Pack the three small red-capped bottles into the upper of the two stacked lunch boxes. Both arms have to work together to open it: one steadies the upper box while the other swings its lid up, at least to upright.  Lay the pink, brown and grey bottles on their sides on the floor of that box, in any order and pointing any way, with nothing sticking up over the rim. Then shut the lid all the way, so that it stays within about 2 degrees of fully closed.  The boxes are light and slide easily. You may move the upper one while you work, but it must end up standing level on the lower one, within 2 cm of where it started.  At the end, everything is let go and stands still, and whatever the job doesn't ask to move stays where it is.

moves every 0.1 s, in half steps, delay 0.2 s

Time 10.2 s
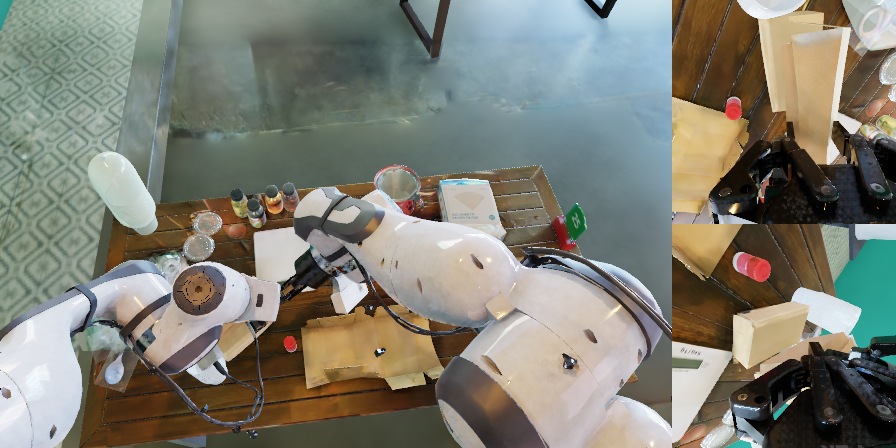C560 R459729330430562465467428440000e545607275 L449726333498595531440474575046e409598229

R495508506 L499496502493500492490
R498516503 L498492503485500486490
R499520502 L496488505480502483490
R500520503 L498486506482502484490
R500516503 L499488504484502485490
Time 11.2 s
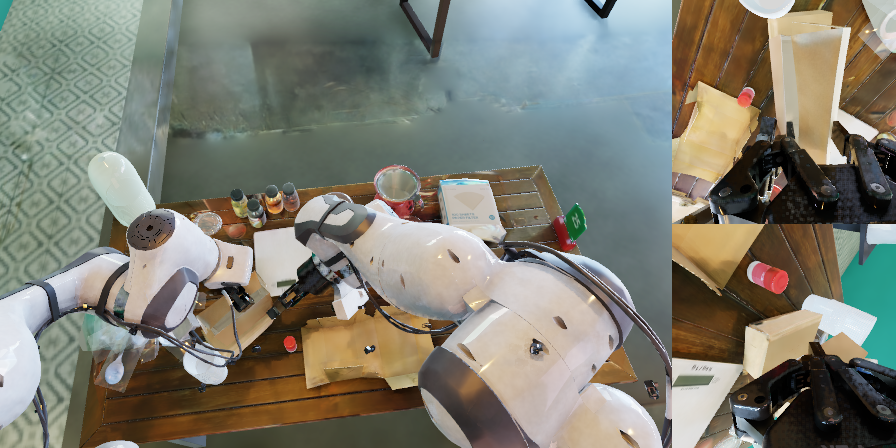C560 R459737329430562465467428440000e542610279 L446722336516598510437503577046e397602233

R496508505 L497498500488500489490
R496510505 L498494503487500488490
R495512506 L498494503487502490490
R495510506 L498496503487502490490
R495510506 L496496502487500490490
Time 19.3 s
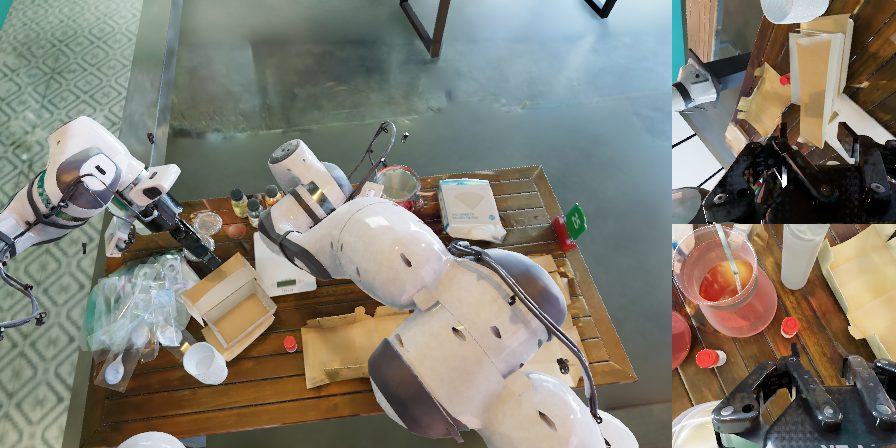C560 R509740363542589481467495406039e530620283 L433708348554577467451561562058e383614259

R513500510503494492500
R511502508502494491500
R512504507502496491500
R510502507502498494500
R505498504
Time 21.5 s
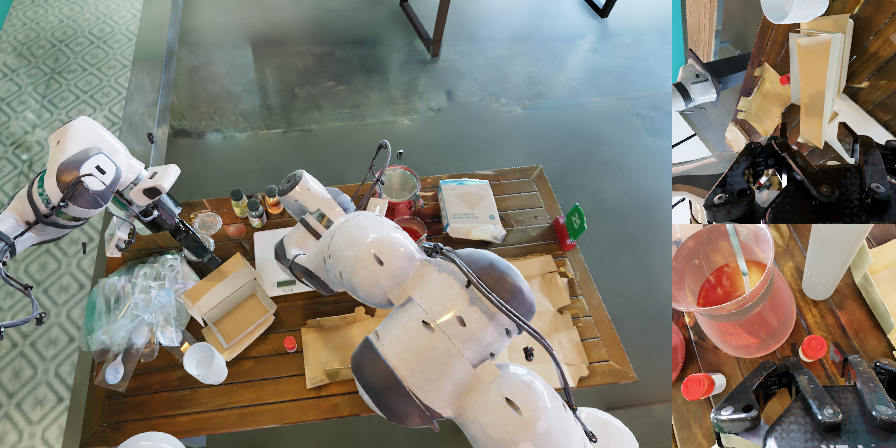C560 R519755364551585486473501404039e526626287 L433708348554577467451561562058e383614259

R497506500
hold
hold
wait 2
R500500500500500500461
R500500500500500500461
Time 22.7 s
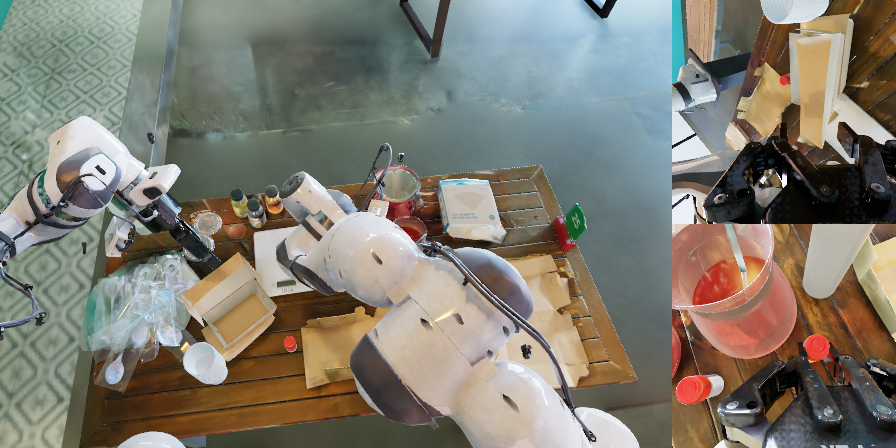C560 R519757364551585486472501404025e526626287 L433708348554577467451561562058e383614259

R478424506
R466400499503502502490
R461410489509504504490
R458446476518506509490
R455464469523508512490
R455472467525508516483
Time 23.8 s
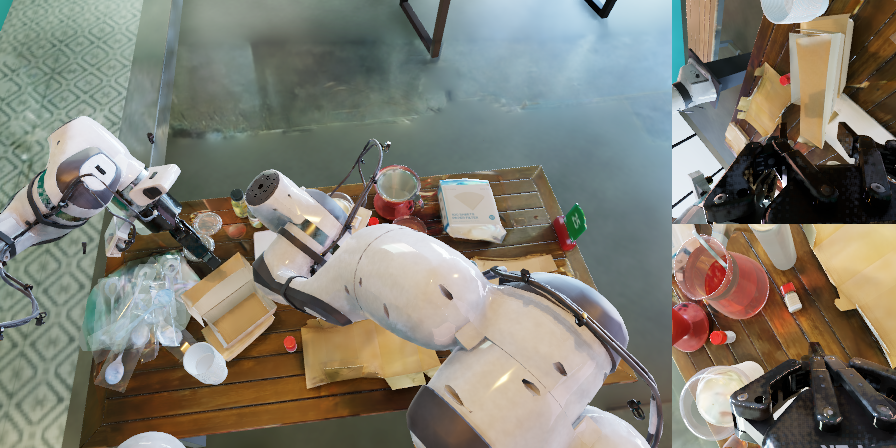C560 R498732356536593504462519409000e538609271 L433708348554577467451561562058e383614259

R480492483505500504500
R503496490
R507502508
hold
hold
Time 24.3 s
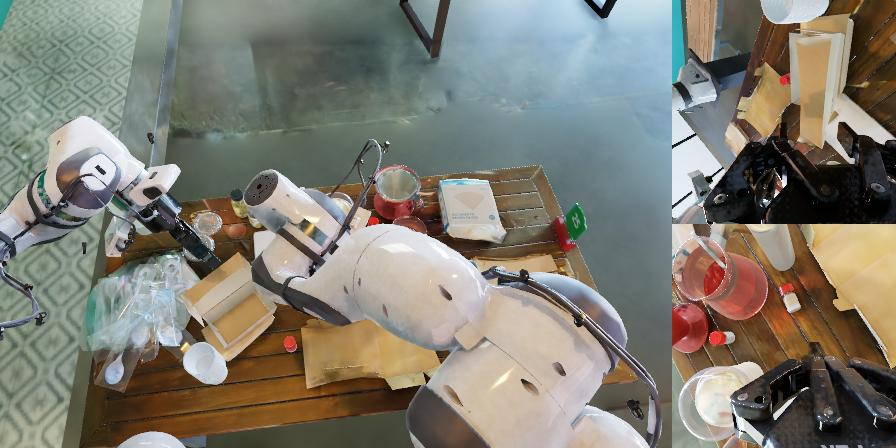C560 R498732356536593504460519410000e538609271 L433708348554577467451561562058e383614259

hold
R503500502
hold
hold
hold
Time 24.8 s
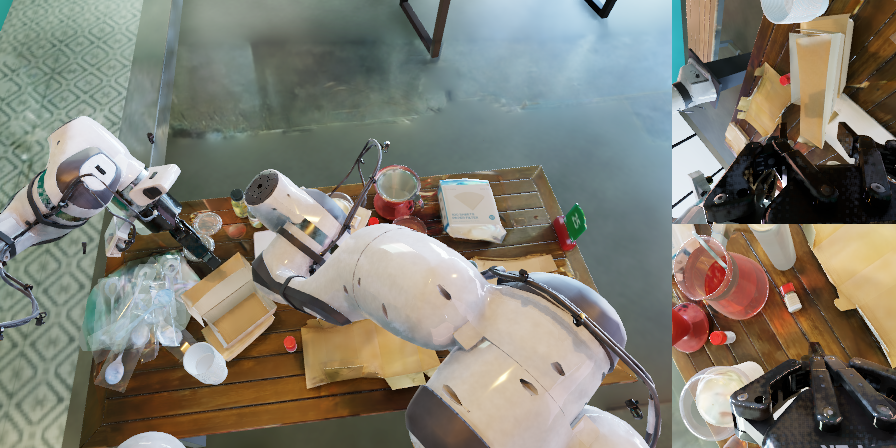C560 R498732356536593504460519410000e537609271 L433708348554577467451561562058e384614258

R510508500497494498539 L475488504509500512500
R517518500492490494539 L449476505518498523500
R522524501492490491537 L436466502523496529500
R518522503492490491527 L441472499523494527500
R516518502490490493518 L440476503522494524500
R519518502490490493509 L439474502522496524500
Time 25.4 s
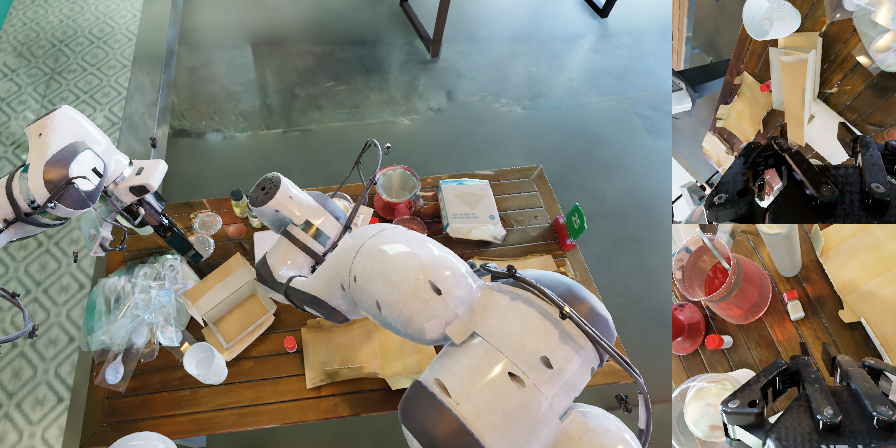C560 R502736356540592502468516407025e536611273 L423703349542588478441544568058e391607250

R519520502490490493500 L439472502523496527500
R517520500490490493500 L442474501523496527500
R516520502490492493500 L443472503524496525500
R518518503490492493500 L440470503524496525500
R509512502495494496500 L466484499514498515500
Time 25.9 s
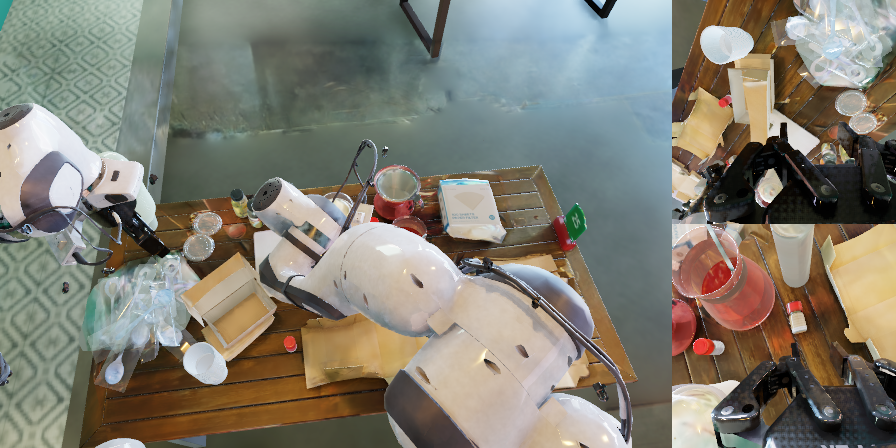C560 R507741356546589498478509403039e533614276 L407696351520598498432515571058e396603236

R507510500495494496500 L473486500512498514500
R510510500494494495500 L468484506515496516500
R512514501494496495500 L460478503517496518500
R505508504 L481490496508498509500
R504502501498496499500 L487494500507498508500
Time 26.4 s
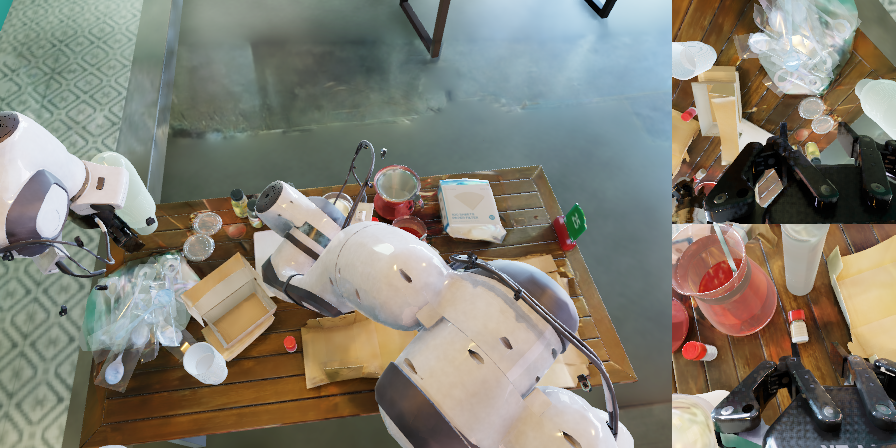C560 R510744356550586495484504401039e531616278 L396691352504599512429494570058e395603227

R506502499497496498500 L485490504508498509500
R506506499 L479488502508498509500
R504506501497498498500 L483492500508500506500
R502506501 L489492502505500506500
R503504500497498498500 L489492502505498506500
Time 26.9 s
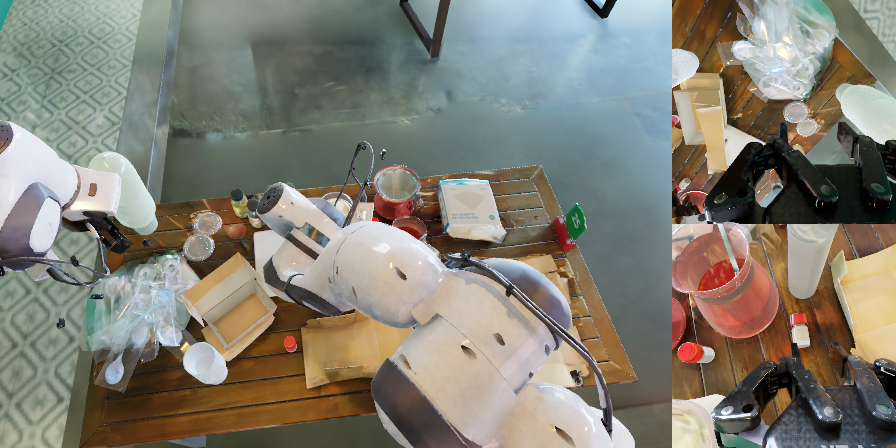C560 R512746356552585495486502401039e531617279 L391688352497598518429485569058e395604222

R503504500 L487490500507498508500
R503504502498498499500 L487492500508498506500
L494496498
hold
hold
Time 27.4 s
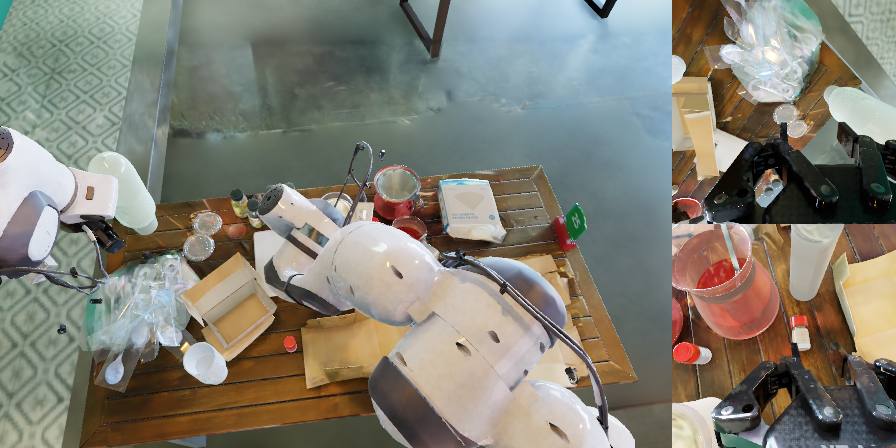C560 R513747356553585494488500401039e530618280 L388687353492597522429479567058e396604220

hold
hold
hold
R512520504
R524540505
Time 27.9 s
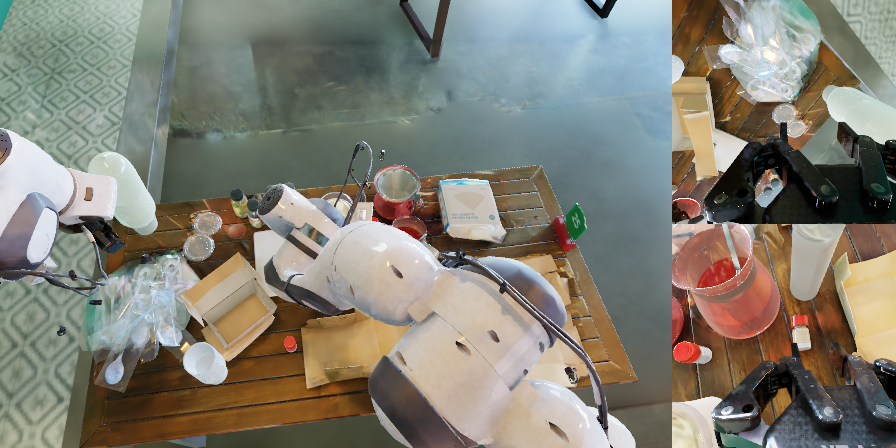C560 R513747357553585494488500401039e530618280 L388687353492597523429478567058e396604219

R519534504
R514526501
R512518497
R520528497
R513520500
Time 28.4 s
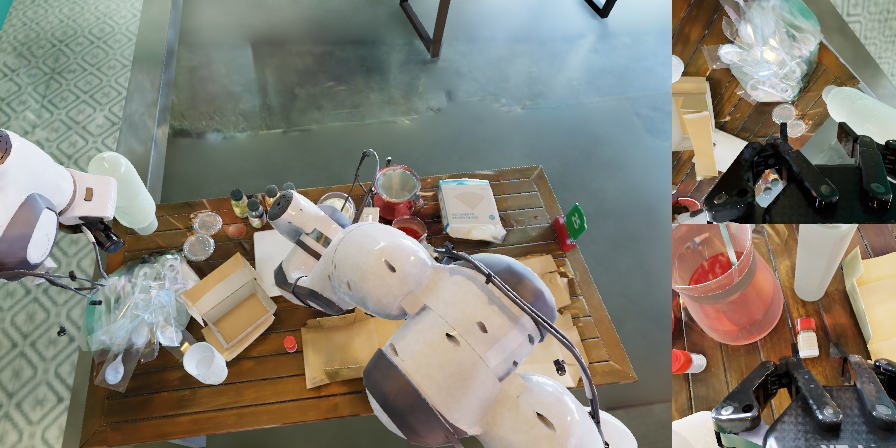C560 R517754357553585494488500401039e529620282 L388687353492597523429478567058e396604219

R507512500
R507510498
R511514498
R508516499
R506512499
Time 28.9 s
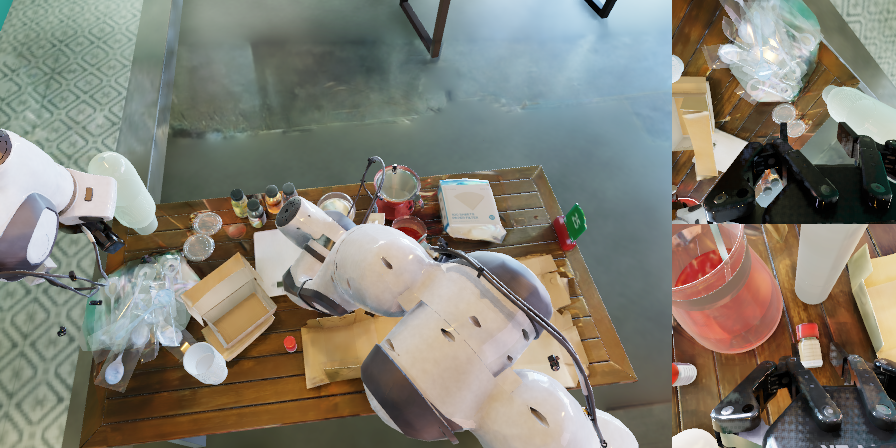C560 R520759357553585494488500401039e528622284 L388687353492597523429478567058e396604219

R507512498
R508512499
R507508500
hold
hold
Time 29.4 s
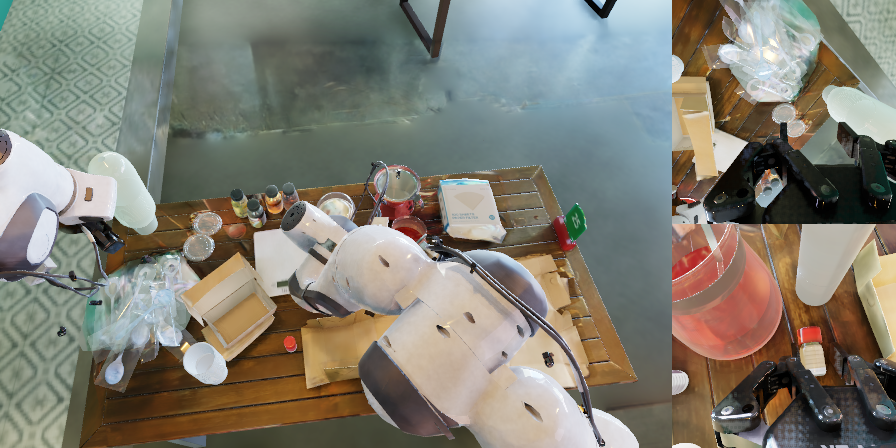C560 R522762357553585494488500401039e528623285 L388687353492597523429478567058e396604219

hold
hold
R500498500500500500461
R500498500500500500461
R500498500500500500464
R500500497500500500474
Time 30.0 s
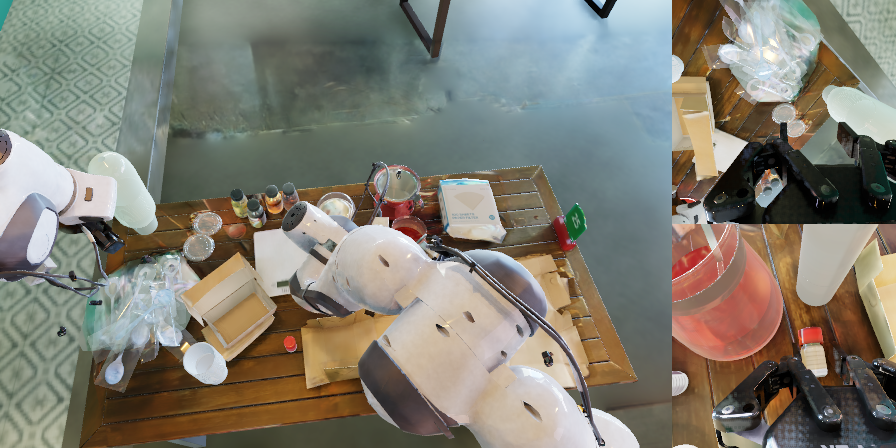C560 R522762357553585494488500401031e528623285 L388687353492597523429478567058e396604219

R500500497500500500476
R498500499500500500476
R478466503500500500476
R458432506
R443408503497492500490
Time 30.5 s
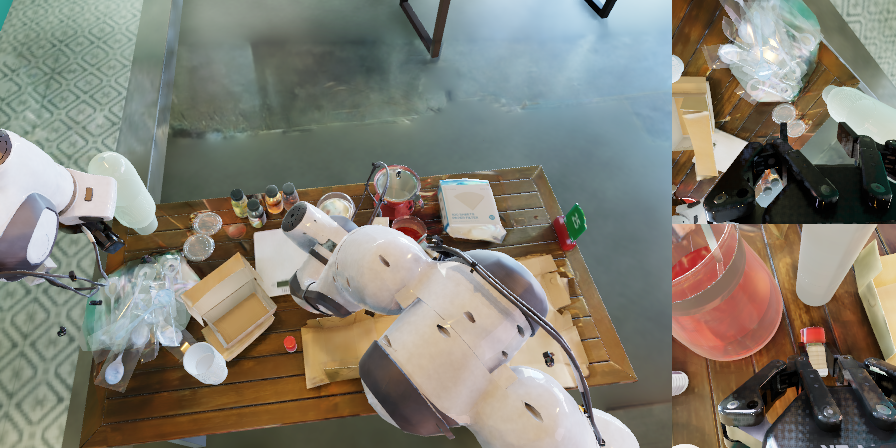C560 R522762357553585494489501401024e528622284 L388687353492597523429478567058e396604219

R448416496495486504490
R457442491494476505490
R462450487491468506490
R465456484490464503490
R466456482490464503490
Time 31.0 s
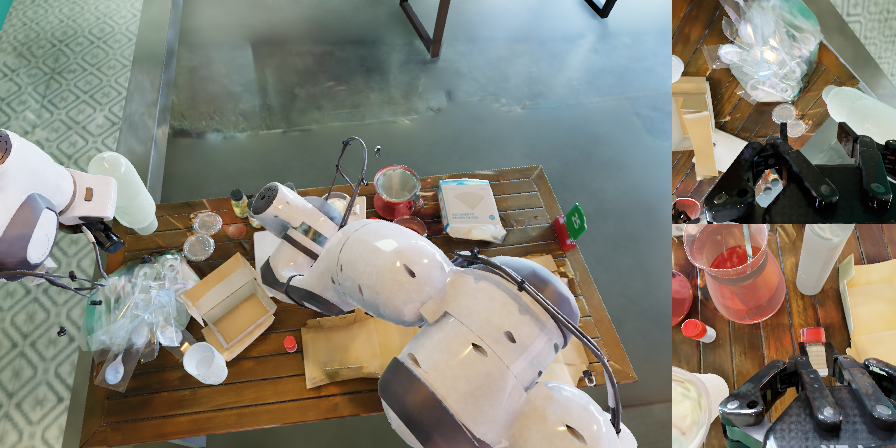C560 R508742356550586498503496400024e533615278 L388687353492597523429478567058e396604219

R466462485492466504490
R466464485492466504490
R465468487492464504490
R464470485493464502490
R465474484492464501490
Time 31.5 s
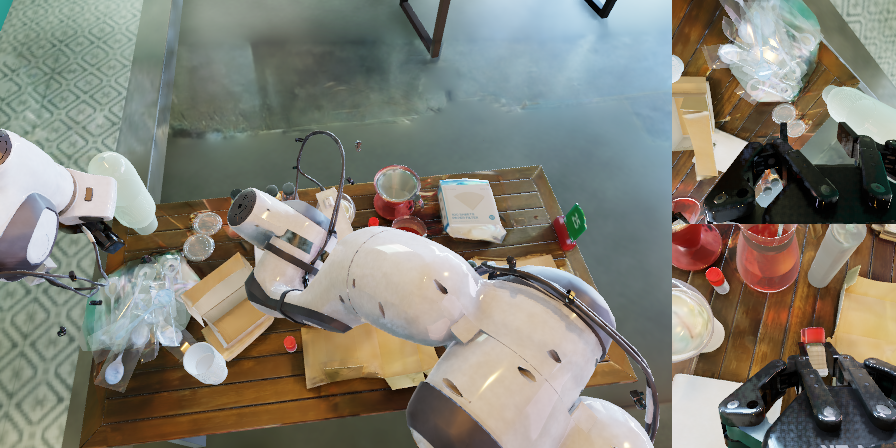C560 R498732352546588507536489407024e538610273 L388687353492597523429478567058e396604219

R465474484492464501490
R465476487494466501490
R465478487494464501490
R465482484493464500490
R464484485494464501490
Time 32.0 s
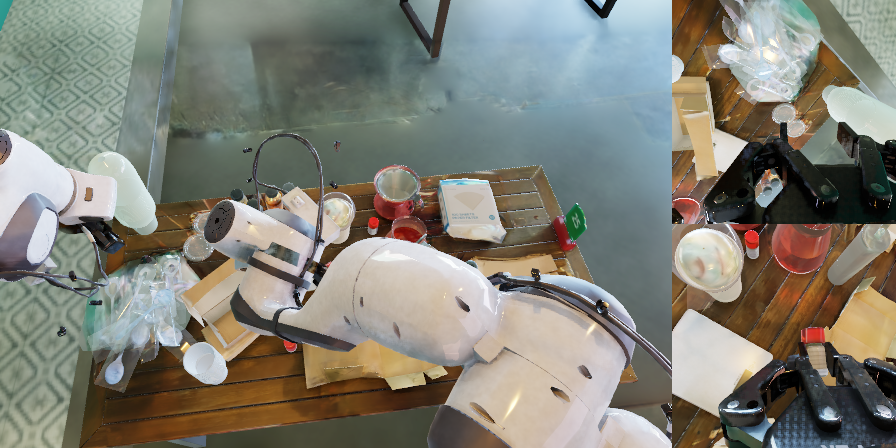C560 R488725348541590516565484426024e541607269 L388687353492597523429478567058e396604219

R465484487496464499490
R465488484496464499490
R464492485495464496490
R462494487495464496490
R465496487498464496490
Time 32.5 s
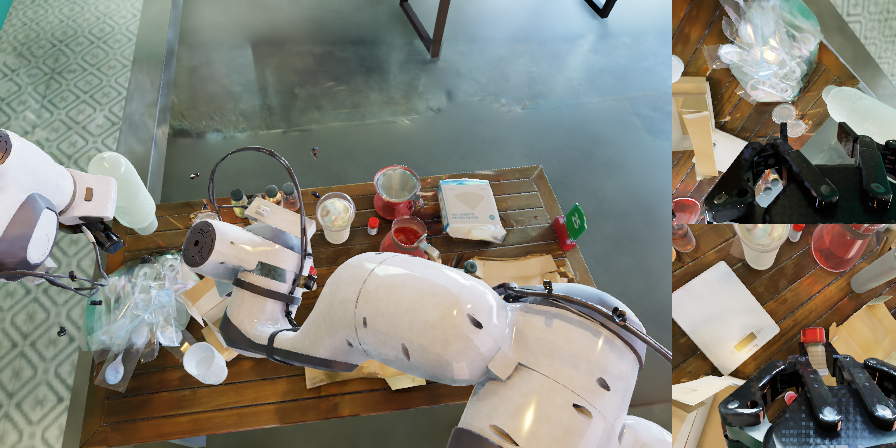C560 R479721344535591524586479453024e542605266 L388687353492597523429478567058e396604219

R462498487498464496490
R464502485498464496490
R464504485496466495490
R464506488498464496490
R462508487499464494490
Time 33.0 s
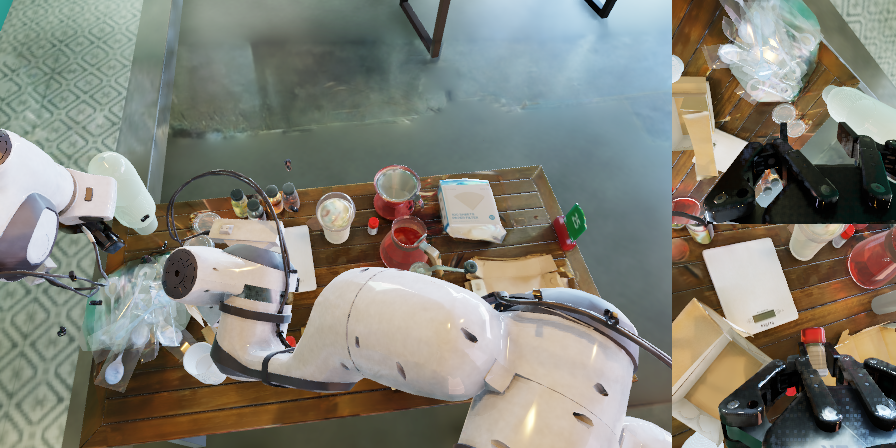C560 R469720339529590533596475486024e541605264 L388687353492597523429478567058e396604219

R462510487499464494490
R462514487499464492490
R461516489500464493490
R461518489500466493490
R464520488500468493490
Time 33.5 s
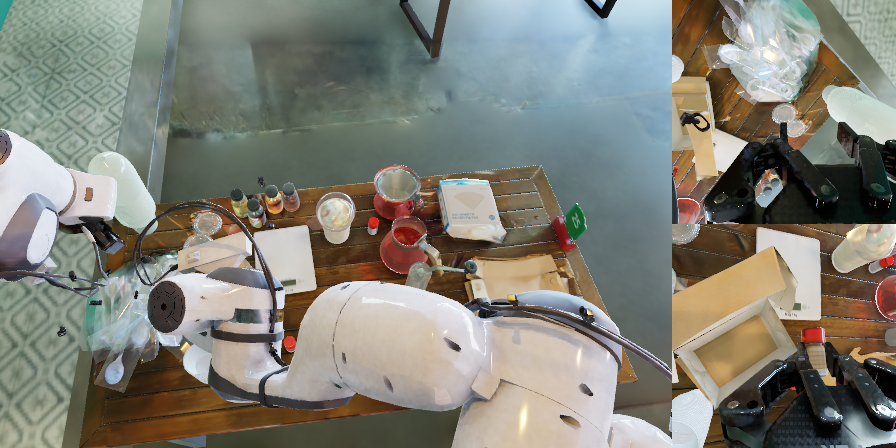C560 R459723335522589540593469519024e539606264 L388687353492597523429478567058e396604219

R470518490500474493490
R475514494502480494490
R486506499501488498490
R488506499501490498490
R488508499500488497490
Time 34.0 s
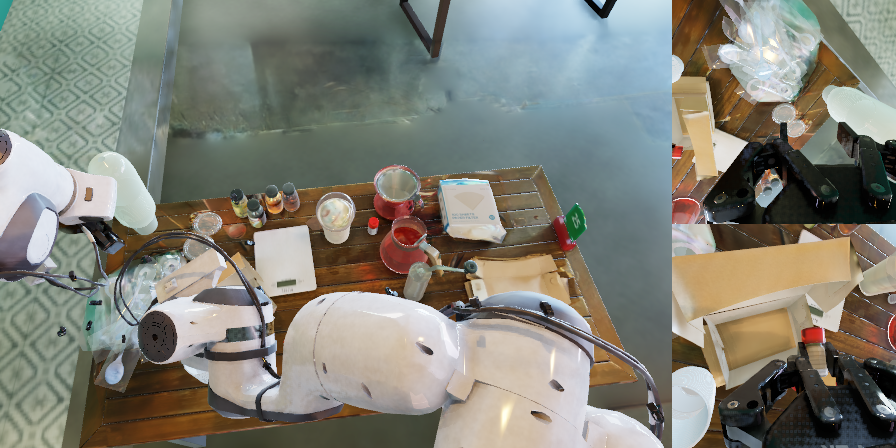C560 R451727332516588545584463540024e535608264 L388687353492597523429478567058e396604219

R486510495501488496490
R487510498500490497490
R487508498501490498490
R487508498501490498490
R491506498501492498490
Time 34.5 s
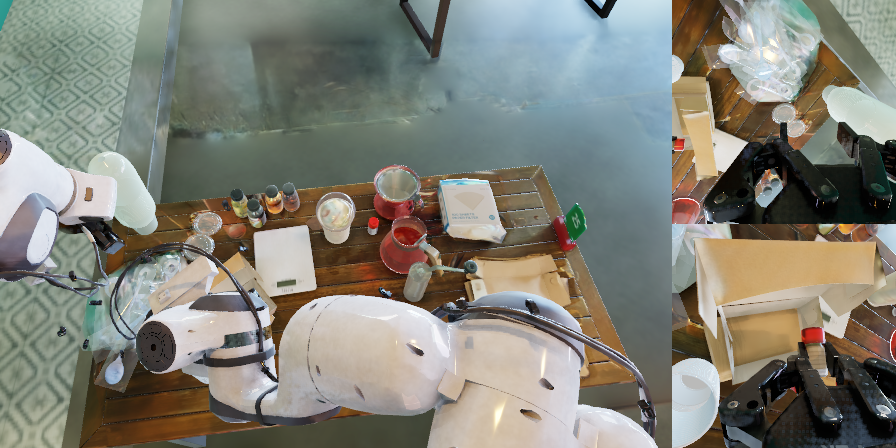C560 R449729331514587547579461548024e534609265 L388687353492597523429478567058e396604219

R494504501
R498500503
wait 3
R502522514
R505544526500502497490
R505554531
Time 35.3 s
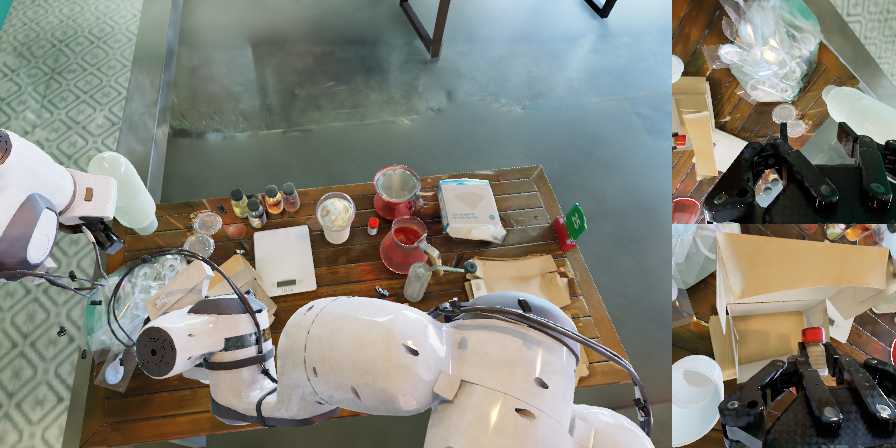C560 R447730331513587548576461552024e533610265 L388687353492597523429478567058e396604219

R501542523
R500526513
R502514507
R501514508
R501514508
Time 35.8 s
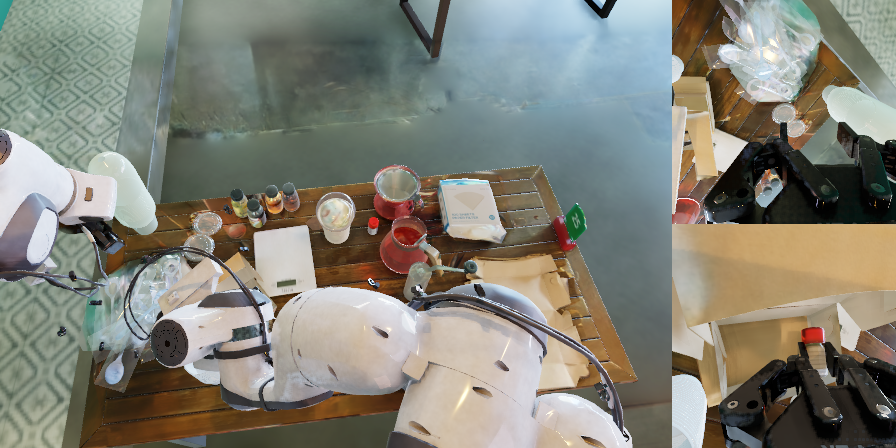C560 R449740336514587547576460551024e528614269 L388687353492597523429478567058e396604219

R501518508
R500516507
R500512507
R500510507
R502512507
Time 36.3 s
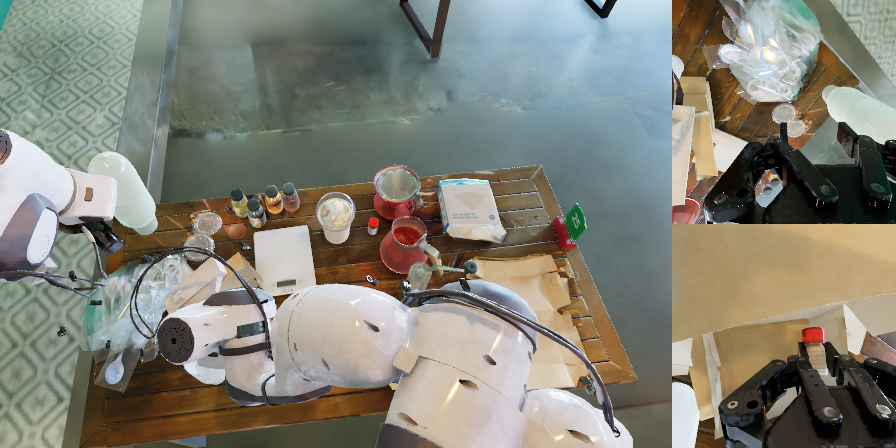C560 R449744338514587547576460551024e527616271 L388687353492597523429478567058e396604219

R501510506
R500504503
hold
hold
hold
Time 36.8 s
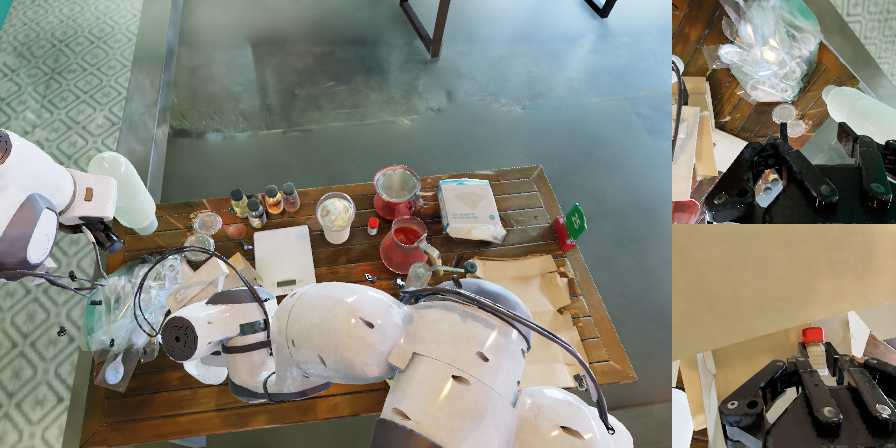C560 R449746339514587547576460551024e526617272 L388687353492597523429478567058e396604219

R500500500502500501514
R500500500502500501509
R501500498500500500509
hold
hold
hold
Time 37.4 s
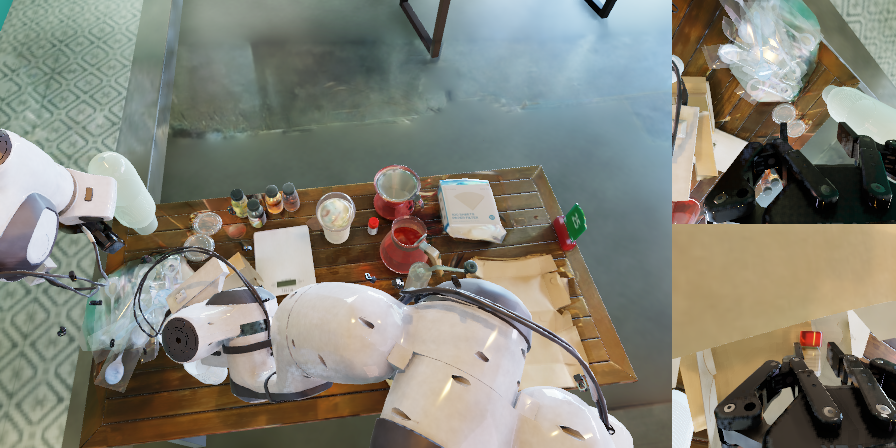C560 R449746339514587548576460551032e526617271 L388687353492597523429478567058e396604219

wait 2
R495466484
R491432466
R494412451502502504500
R503422452504504505500
R521460458509512512500
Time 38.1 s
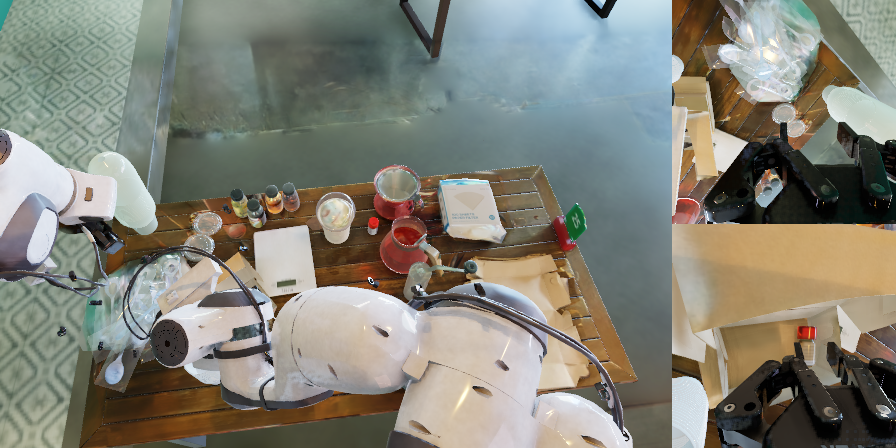C560 R448737335513587548576460551032e529613268 L388687353492597523429478567058e396604219

R533480459514518518500
R539500457518518523500
R538504459518518526500
R536512462517518525500
R534520461515518526500
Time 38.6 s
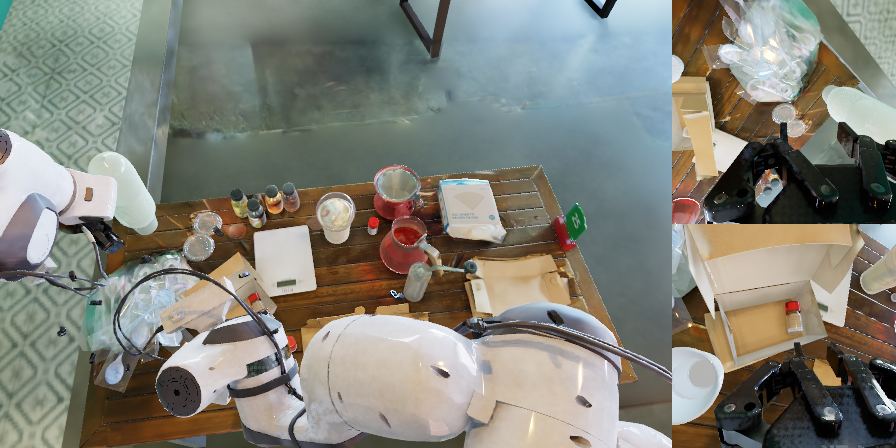C560 R454728323508583555588468535032e540605260 L388687353492597523429478567058e396604219

R533530462515518526500
R533536465515516526500
R517522480509508514500
R514520485507504510500
R511520488506508515500
